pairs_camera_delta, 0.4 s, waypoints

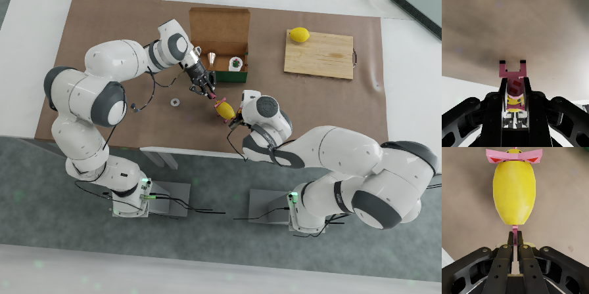R 68 -115 1177, -23 3 97, 73 -65 19, 7. L -42 -231 1213, 48 68 56, 74 -66 17, 22. Camera 1182, 1 -26 -97

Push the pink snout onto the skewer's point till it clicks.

R: position x=+0 y=+0 z=+0 rotation rx=+0.1 ry=+0.0 rz=-0.1 grip=-7 | L: position x=+3 y=+11 z=-2 rotation rx=-0.1 ry=-0.9 rz=-0.3 grip=-22
